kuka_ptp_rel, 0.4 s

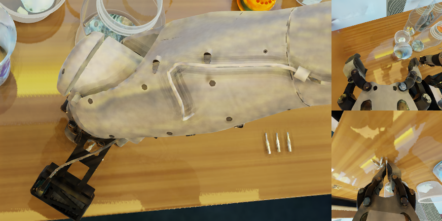R joints -172 112 129 -71 -32 -37 27, 298 100 11, 0 1 -100, 54 84 1, 2. L joints 109 -80 -121 -134 51 -29 -61, 358 335 218, 79 -24 -57, -27 -96 2, 120. Camera 138 193 847, 21 -23 -95, -5 -97 22

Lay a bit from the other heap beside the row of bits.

R: PTP_REL {A1 2.70, A2 -0.56, A3 1.33, A4 -2.49, A5 1.49, A6 -0.21, A7 0.85}
R: GRIP(0.0)
